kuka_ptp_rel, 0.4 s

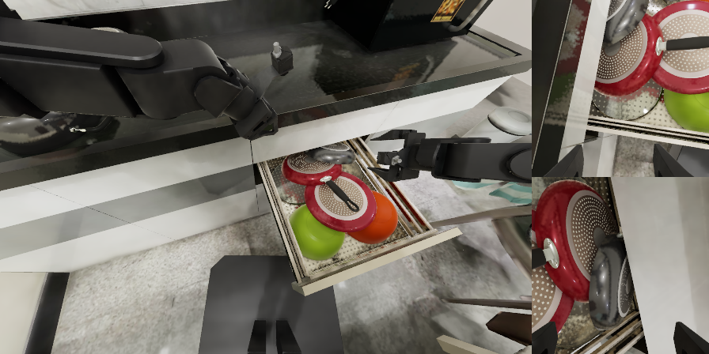R joints -72 74 102 -117 -15 12 20, 497 -265 -36, 60 40 -69, 75 1 66, 72. L joints 88 -36 -99 123 80 25 -46, 502 19 66, 35 -52 -78, -89 -45 -10, 43. Torso joints 100. Base. Camera 219 23 323, 50 0 -87, 0 -100 0

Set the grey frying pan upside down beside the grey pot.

R: PTP_REL {A1 7.79, A2 -3.56, A3 2.88, A4 17.50, A5 9.67, A6 -11.61, A7 -15.34}
R: GRIP(72.7)
L: PTP_REL {A1 -9.00, A2 9.20, A3 -2.89, A4 -11.68, A5 -7.09, A6 -2.67, A7 5.41}
L: GRIP(44.0)
SET_base({forward 0.0, left 0.0, turn_left -0.06})
